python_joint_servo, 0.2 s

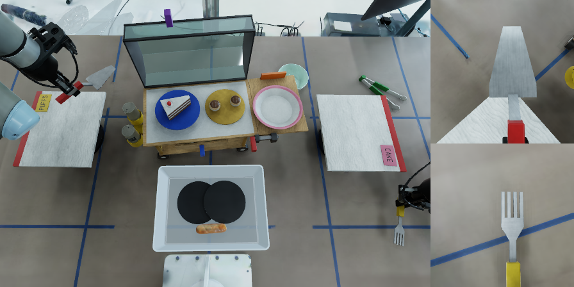R joints 43 -117 110 -49 129 -105, 245 -607 67, -13 4 -99, 34 94 -1, 15. L joints -60 -112 -101 -93 -125 -2, 582 388 211, 11 -3 -99, -69 -72 -5, 17. Camera 177 -26 811, 35 -1 -94, -2 -100 0
right.servo_j([0.742, -2.045, 1.921, -0.860, 2.249, -1.839])
right.gripper.move(0.015)
left.servo_j([-1.049, -1.951, -1.764, -1.623, -2.190, -0.040])
left.gripper.move(0.017)

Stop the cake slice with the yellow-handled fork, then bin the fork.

right.gripper.move(0.001)
left.servo_j([-0.917, -2.010, -1.971, -1.365, -2.145, 0.068])
left.gripper.move(0.000)
